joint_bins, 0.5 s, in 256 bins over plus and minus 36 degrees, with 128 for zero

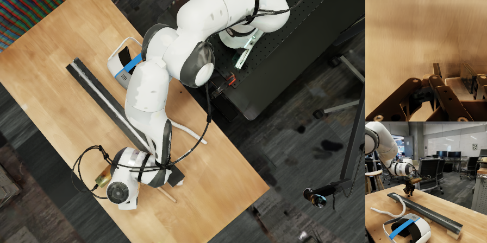R joints -6 62 28 -75 -32 130 -66, 711 179 -9, 1 -1 -100, -99 -11 -1, 29. Camera 456 186 1240, -4 -4 -100, -75 66 0

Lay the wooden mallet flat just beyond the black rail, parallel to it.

143 134 137 151 138 88 122 85
